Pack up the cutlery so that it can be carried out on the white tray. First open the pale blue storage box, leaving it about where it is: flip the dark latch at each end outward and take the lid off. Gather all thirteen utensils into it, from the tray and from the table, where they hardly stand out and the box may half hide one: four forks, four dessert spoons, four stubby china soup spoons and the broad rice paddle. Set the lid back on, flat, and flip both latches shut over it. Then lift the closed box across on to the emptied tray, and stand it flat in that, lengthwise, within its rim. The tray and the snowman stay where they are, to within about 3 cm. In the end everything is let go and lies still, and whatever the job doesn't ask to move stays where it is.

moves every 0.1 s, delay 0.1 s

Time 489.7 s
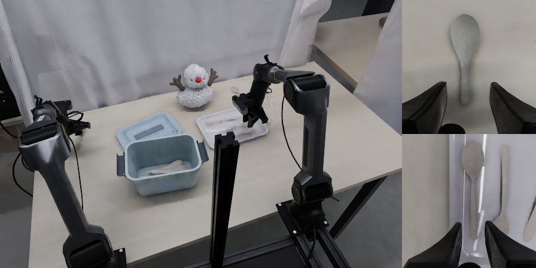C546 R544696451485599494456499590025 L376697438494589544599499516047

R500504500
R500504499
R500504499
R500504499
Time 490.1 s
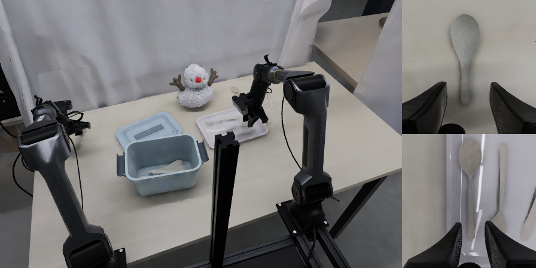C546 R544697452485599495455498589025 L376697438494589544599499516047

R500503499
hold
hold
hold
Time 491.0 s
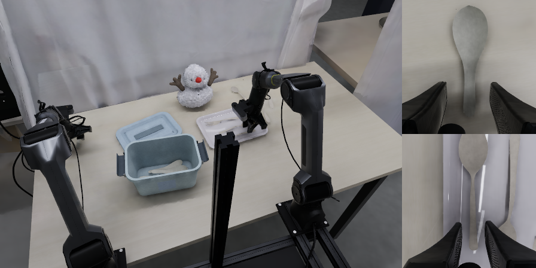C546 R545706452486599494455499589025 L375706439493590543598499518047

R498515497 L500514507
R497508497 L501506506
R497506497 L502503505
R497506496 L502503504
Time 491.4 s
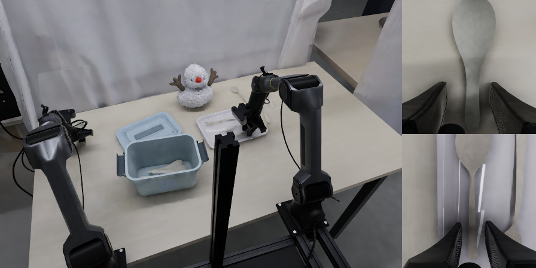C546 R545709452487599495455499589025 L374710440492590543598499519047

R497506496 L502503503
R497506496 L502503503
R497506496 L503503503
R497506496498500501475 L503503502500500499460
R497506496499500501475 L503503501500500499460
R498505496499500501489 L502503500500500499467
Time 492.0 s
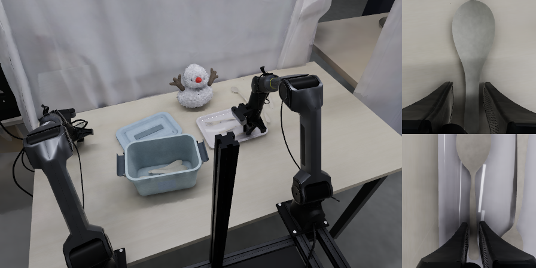C546 R545709452487599494455499589010 L374710441492589544598499519025

R498505497499501500493 L502503499499500499484
R498505497499501500493 L502503499499500499485
R498505497499501500493 L501502499499500500485
R499505497 L501502498
R499505497 L501502498
R499505497 L501502498
R499505497 L501502498
R499505497 L501502498
R499505497 L500502498
R499505497 L501502498
R499505497 L500502499
R502490499 L500502499
R505475500 L500501499
R493462493498506503493 L500501499
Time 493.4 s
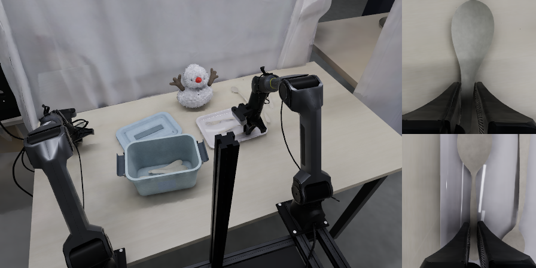C546 R545709451486599494454499589008 L375710442492589545598499519016

R481450487499512506493
R463445477499516507493
R450444468499516508493
R443447459498515508493
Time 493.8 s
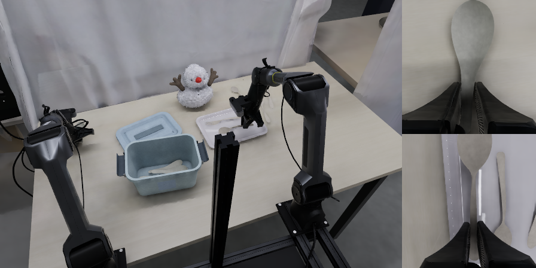C546 R539696448481598496465497594008 L375710442492589545598499519016

R442449456498514507493
R442452456499514506493
R443453455499513505493
R443456454499513505493
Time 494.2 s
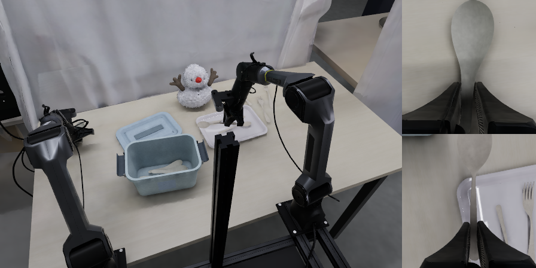C546 R519682436474597499480495598008 L375710442492589545598499519016

R442457454499512504493
R440460455500512503493
R440463454501512503493
R439477452500511500493
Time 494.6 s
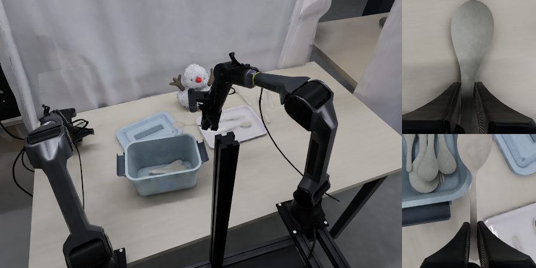C546 R498671421470595501492496600008 L375710442492589545598499519016

R439490452499509498493
R449521460498507493493
R460546469497505489493
R478559483498502486493
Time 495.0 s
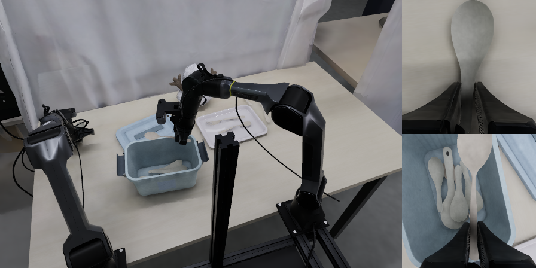C546 R479672405475597501500499600008 L375710442492589545598499519016

R488560495500500486493
R494545502501499489493 L498487501
R496531504502499492493 L496474502
R496515504502500496493 L504463497500507500490
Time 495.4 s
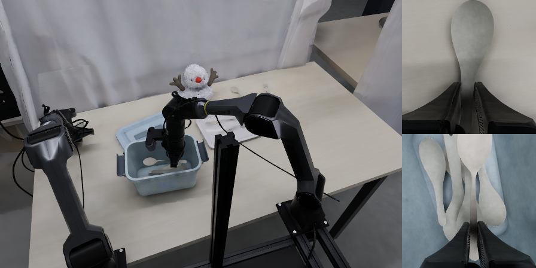C546 R476694401492600498499502600008 L375710441493590543598498519016

R496506503503500498493 L512454494501514501490
R496499502 L528445487504521502490
R497497502 L541440480505525502490
R498497501501500500520 L550441474506527502490
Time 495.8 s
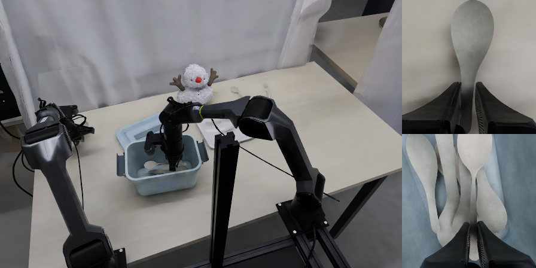C546 R476697402495600499499501600008 L381702436501592539600497504016

R498497501501500500520 L554443472506527502490
R498497501501500500515 L558445471506527501490
R499497501 L559447470505526501490
R499477501501500506500 L560450469505526501490
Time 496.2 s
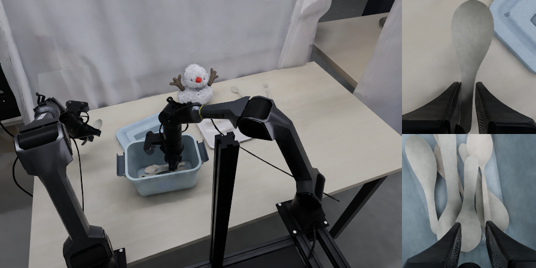C546 R475697402495600500500500600026 L398688424513592537597496475016

R499457501501499511500 L561453468504526501490
R508438515502498516500 L563457468504526501490
R516428531502497518500 L565460467503526502490
R532441550503496515500 L567466465502527503490
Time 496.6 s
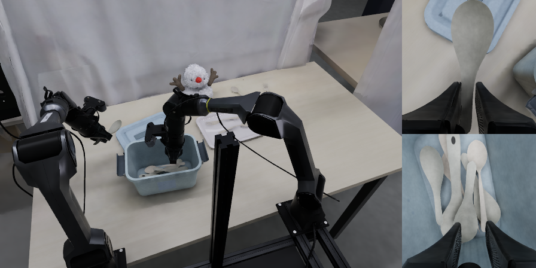C546 R475685404485599501498499600027 L418676413523592531586496449016

R544456559503495511500 L568471464500528504490
R553481560503493507517 L569484464498528507490
R558498557502492504517 L571494464497527509490
R559514552501491501509 L564517471495524514490
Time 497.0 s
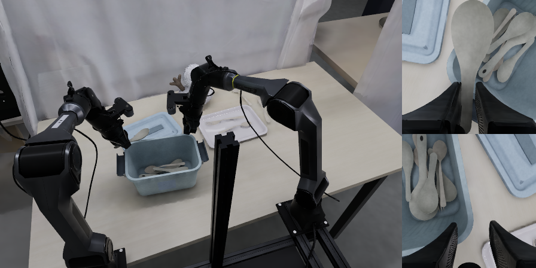C546 R488673424473596503493495600039 L441671400527595518565496424016

R557522549501491499500 L556535477493521517490
R554529546501491497500 L536547489493515519490
R553537545500491495500 L520552498494511519490
R551540543499489492500 L508542505497506515490
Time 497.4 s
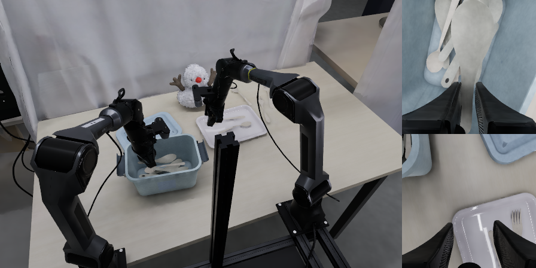C546 R507681440475597501483495598043 L458684391510600500545495411016

R549539542499488490500 L503530508499504512490
R538534534501485488500 L503517508502502507490
R530530525502484487500 L504508509503502504490
R518518512501488490500 L505500510505501501490
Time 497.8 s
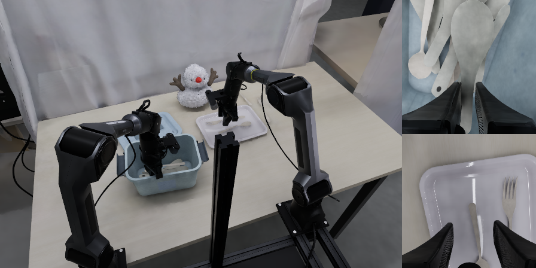C546 R521694453485599498470497595043 L458696390495600492542495409016

R510507505500494495500 L505496510505501499490
R505499501 L506494510505500498520
R503497500 L506494510505500497520
R503497500 L505494510505500497515
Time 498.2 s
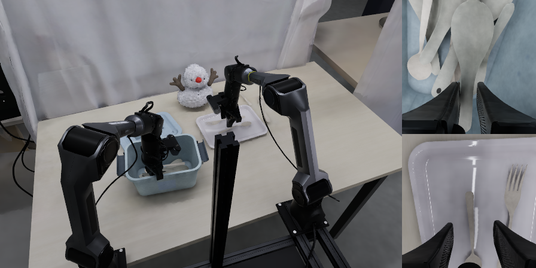C546 R524698455491600498463499593043 L457697390493599492542496409026

R503497500 L506494510505501497500
R503497500 L505494509504501498500
R502498500 L503494506503501499500
L502495503
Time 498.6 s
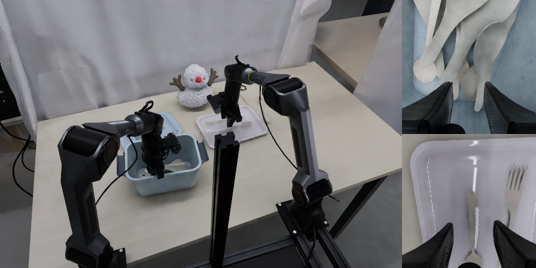C546 R524698455492600497462499593043 L458697392494600495542498409034

L501497501
L501498501
L498484502503491496500
L496470504505483492500
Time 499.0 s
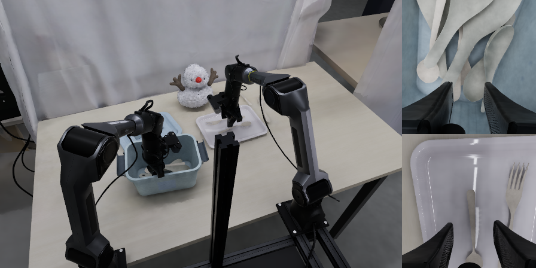C546 R524698455492600497462500593043 L459695392494600497541499409034

L487457512507472489500
L478452520508464487500
L470455526508460488500
L467460531508459490500
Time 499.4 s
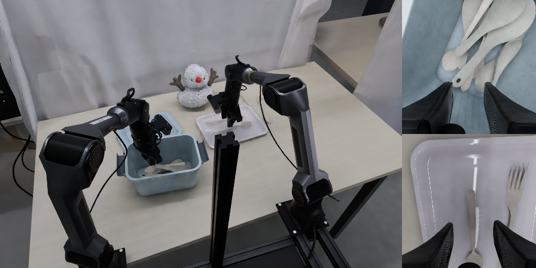C546 R524698455492600497462500593043 L454682398505600508565503424034

L465470535507459492500
L463477538506458493500
L461490540505458494500
L460501542503457495500
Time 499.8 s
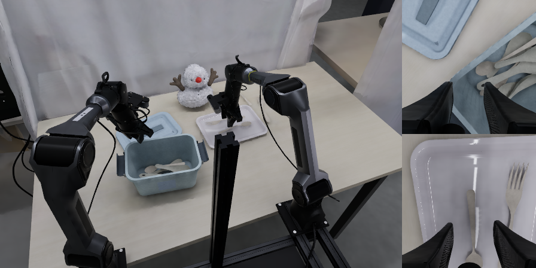C546 R524698455492600497462500593043 L443671411506597522592503460034

L458517543502457497500
L456526545501457498500
L456540543500457498500
L457550541500457498500
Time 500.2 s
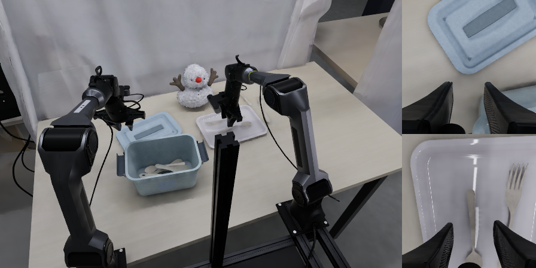C546 R524697455492600497462499593043 L431675424498597526600500506034

L466558529499460498500
L476562519499463498500
L486543509500475499500
L491523504500486500500
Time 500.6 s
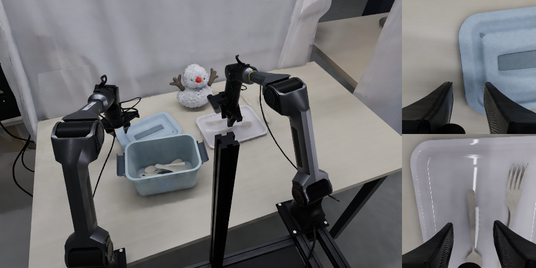C546 R524697455492600497462499593043 L422692433489597522588499547034

L494509500500495500500
L496506498
L497506498
L497506498
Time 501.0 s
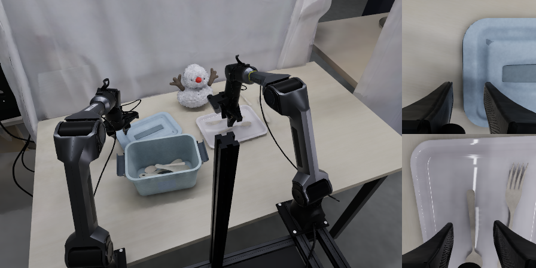C546 R524697455492600497462499593043 L421694434488597523585498553034

L498506497
L498506497
L499504498
L499502499
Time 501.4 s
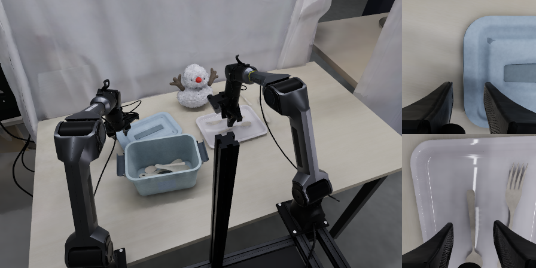C546 R524697455492600497462499593043 L421696434488597522585499553034

hold
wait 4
R501516500500498500500
R502532500500496500500
R501538500500496500500
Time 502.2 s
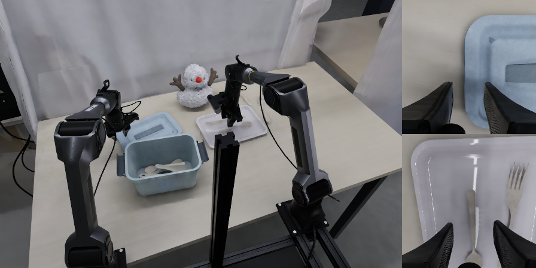C546 R524698455492600497461500592043 L420696434488597522585499553034

R500540500
R500532499
R499523499
R499516498
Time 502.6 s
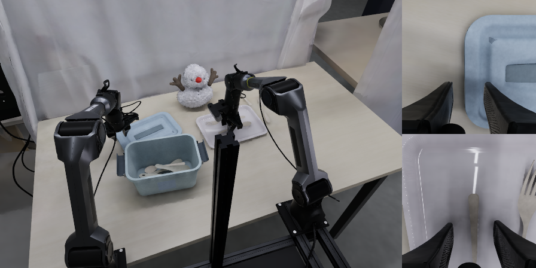C546 R525707455492600497459499591043 L420696434488597522585499553034

R499512498
R500510497
R499509497
R499509497499500500460
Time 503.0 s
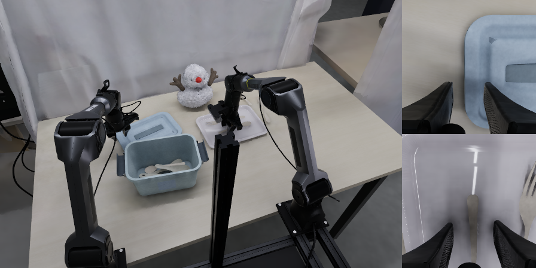C546 R525708455492600498459499591043 L420696434488597522585499553034

R499509498499500500460
R499508498499500500471
R499505498499500500491
R499504498499500500492
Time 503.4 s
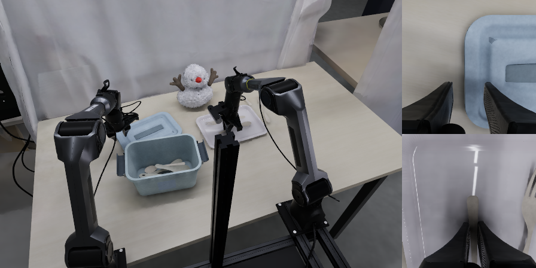C546 R525709455492600497459499591009 L420696434488597522585499553034

R499504498499500500492
R500504499499500500492
R500504499
R500503498
R500503499
R500503499
R500503499
R500503499
R500503499
R500503499
R502488501
R504473503
R496459493500505501492
R488447483500509503492
R473438470501513507492
R462436458501514511492
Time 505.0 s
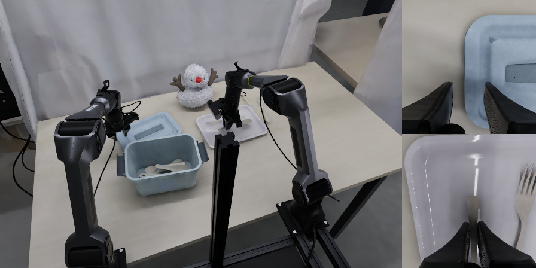C546 R523701453490599497463499593009 L420696434488597522585499553034

R455438452500513513492
R454439451500513513492
R453440453501512513492
R453441453501512513492
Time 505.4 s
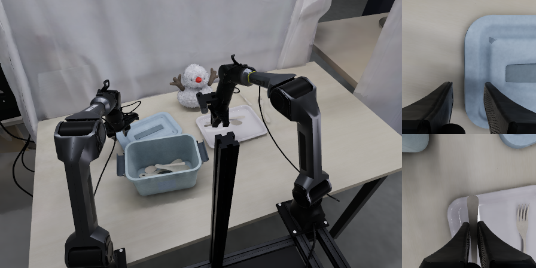C546 R509685438477597499477496597009 L420696434488597522585499553034

R452442454501512512492
R451443454501512511492
R449444454500512510492
R448443455501512510492
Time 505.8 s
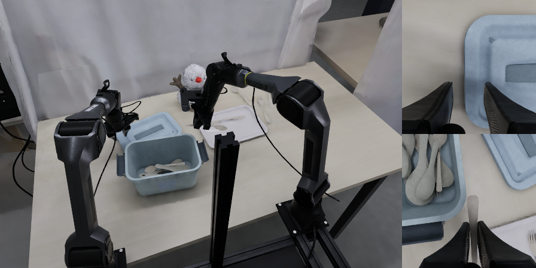C546 R492671423467594501489495599009 L420696434488597522585499553034

R447450454500511509492
R445456453500510508492
R449483457499508506492
R454510461498506504492
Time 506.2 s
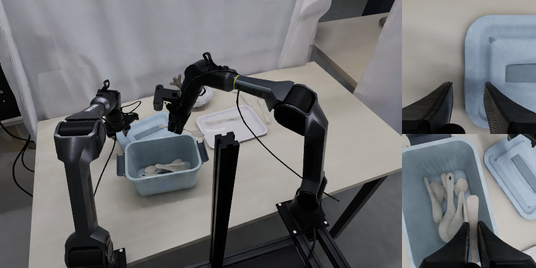C546 R472659407459591504500496600009 L420696434488597522585499553034

R467541475499503504492
R476558487500501505492
R487560497501499506492
R492555500501497506492
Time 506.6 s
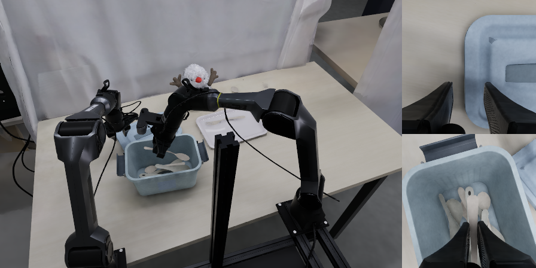C546 R462676397458591502503499600009 L420696434488597522585499553034

R493537502502497507492
R494523504502498507492
R495509506503499506492
R495501506503499505492
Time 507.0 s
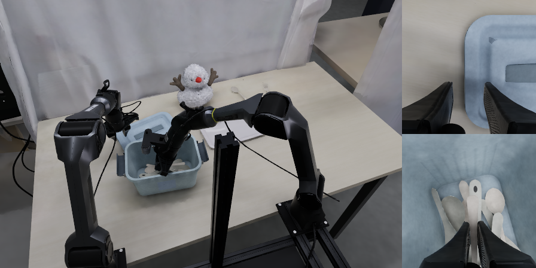C546 R462693395455589499500501600009 L420696434488597522585499553034

R496494506502500504492
R497493506502500503492
R499493505502500502520
R499494505502500501520
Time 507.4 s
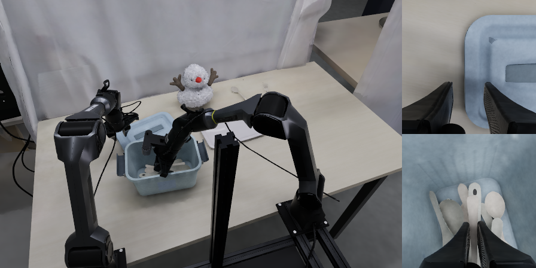C546 R461694396452588500499500600010 L420696434488597522585499553034

R500494505502500501515
R500494504
R500494504
R500494504
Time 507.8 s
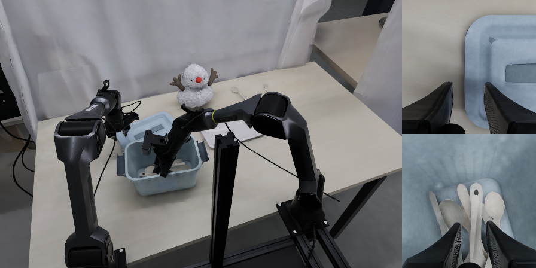C546 R461694396452588500499500600027 L420696434488597522585499553034

R500495503
R499495502
R499495501
R504478503500499499500
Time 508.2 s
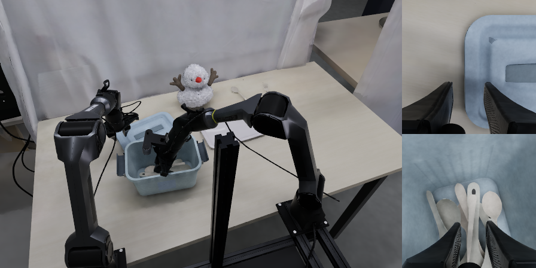C546 R461694397452588501499499600027 L420696434488597522585499553034

R508461506501499497500
R524451519502497494500
R539451530504496492500
R551462541504495490500
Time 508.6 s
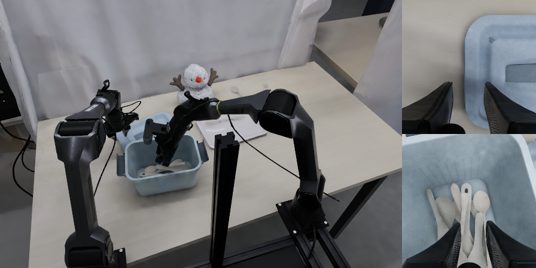C546 R465683401455589502498496600027 L420696434488597522585499553034

R555471546505494489500
R556482548505493489518
R556489549506493490518
R556497550506493490510
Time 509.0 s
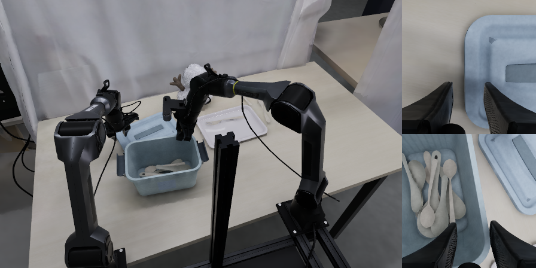C546 R482673418464593506493491599040 L420696434488597522585499553034

R554502551506493491500
R553508552506494491500
R551513552506494492500
R550521551505494492500
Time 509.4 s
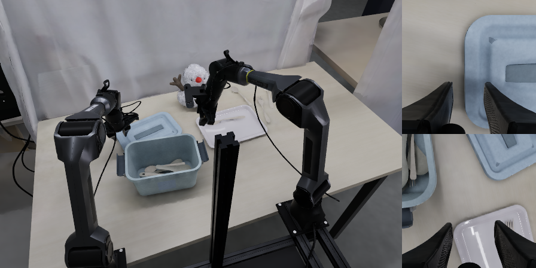C546 R500673436472595512486484598045 L420696434488597522585499553034

R548527550504494492500
R546531551505494493500
R544533552505495494500
R542534551505495494500
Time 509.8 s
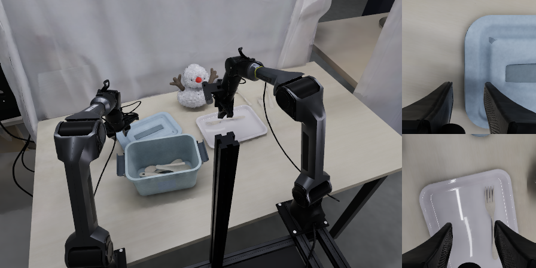C546 R517681453479596516480480596045 L420696434488597522585499553034

R540535549505495494500
R532534540504495495500
R525532532504496495500
R513521518502497497500
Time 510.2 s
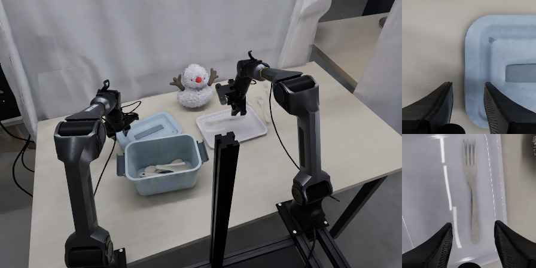C546 R530692468484597520475477594045 L420696434488597522585499553034

R504512509
R499505503
R498502501
R498502501
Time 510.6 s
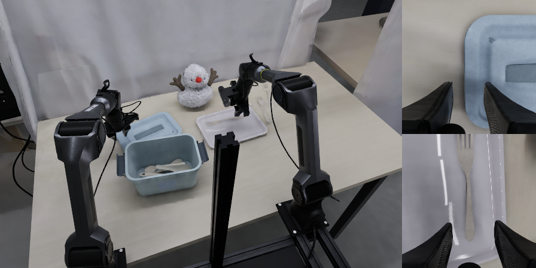C546 R533696471486597521472476593045 L420696434488597522585499553034

R498503500
R498503500
R498502500
R498501500
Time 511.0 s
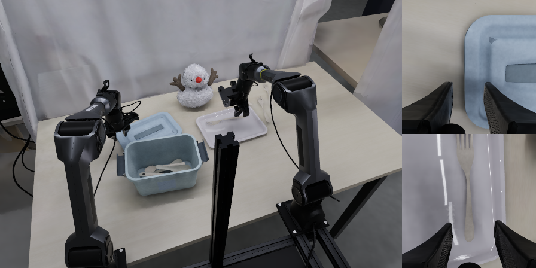C546 R533696471486597521472476593045 L420696434488597522585499553034

hold
hold
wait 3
R498515501500499500500
R496529503500497500500
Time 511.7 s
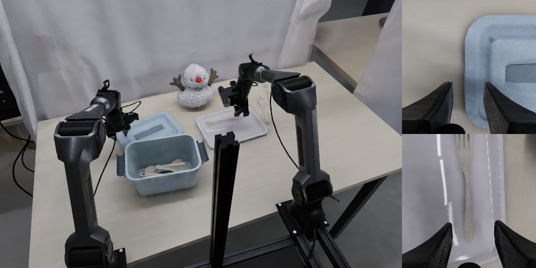C546 R533697471486597521472476593045 L420696434488597522585499553034

R496534504
R497533502
R498523501
R499515500
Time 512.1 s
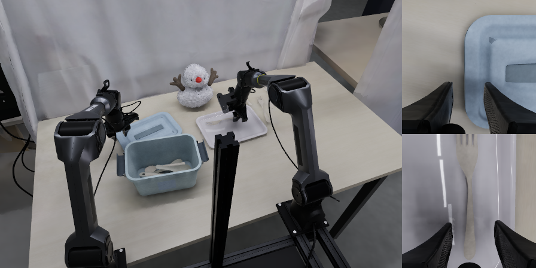C546 R532706473485597521470476592045 L420696434488597522585499553034

R499509499
R499505498
R499504498
R500503498
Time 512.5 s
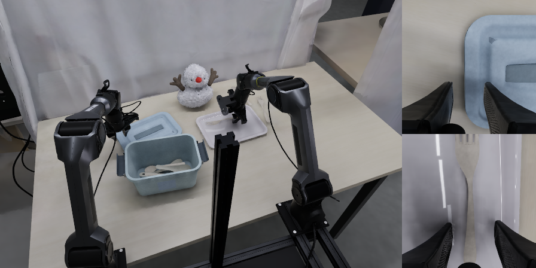C546 R532708473485597521470475592045 L420696434488597522585499553034

R500504498499500500477
R500504498499500500477
R499505498500500500465
R500504499500500500477
